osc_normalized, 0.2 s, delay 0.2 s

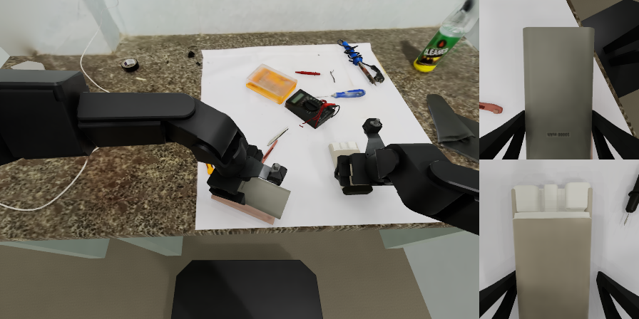R 447 -256 15, 32 0 -95, 1 -100 0, 85. L 397 10 52, -13 -34 -93, -90 43 -3, 67. Base. Camera 219 26 486, 50 0 -87, 0 -100 0

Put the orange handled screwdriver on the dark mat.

[-0.049, -0.036, 0.249, -0.042, -0.028, -0.014, -0.70, -0.008, 0.002, -0.009, 0.002, 0.008, -0.003, -0.82, 0.000, 0.000, 0.000]
